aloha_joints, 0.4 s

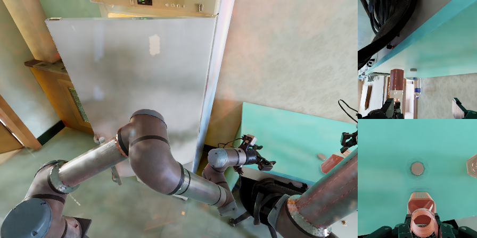R joints 42 -84 108 -114 -90 -205, 438 -732 177, 0 0 -100, -37 -93 0, 35. L joints 17 -30 77 -212 -85 -1, 414 -381 124, 36 -90 -26, 93 37 0, 87. Camera -112 18 773, 74 6 -67, 11 -99 3
[0.294, -0.525, 1.349, -3.696, -1.480, -0.011, 0.99, 0.736, -1.470, 1.882, -1.997, -1.571, -3.579, 0.40]

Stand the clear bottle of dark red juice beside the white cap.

[0.294, -0.525, 1.349, -3.696, -1.480, -0.011, 1.00, 0.730, -1.454, 1.905, -2.034, -1.571, -3.585, 0.70]
